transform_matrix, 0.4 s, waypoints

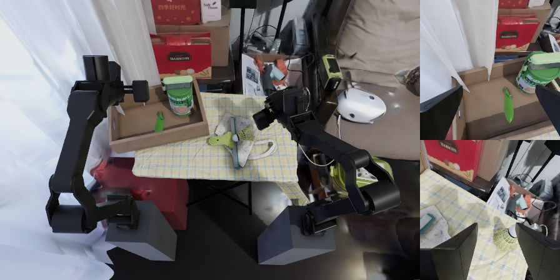R 401 -184 146, 83 20 -52, 39 -88 29, 44. L 348 314 279, 76 1 -64, 2 -100 2, 85. Camera -185 20 887, 50 2 -87, 3 -100 -1
right matrix: 0.401 0.390 0.829 0.401 0.441 -0.875 0.198 -0.184 0.803 0.286 -0.523 0.146; gripper: 0.044
left matrix: 0.644 0.024 0.765 0.348 0.027 -1.000 0.009 0.314 0.765 0.015 -0.644 0.279; gripper: 0.085

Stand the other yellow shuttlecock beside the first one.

right matrix: 0.397 0.712 0.579 0.366 0.825 -0.554 0.115 -0.132 0.403 0.432 -0.807 0.143
left matrix: 0.643 0.022 0.766 0.348 0.026 -1.000 0.007 0.314 0.766 0.015 -0.643 0.279
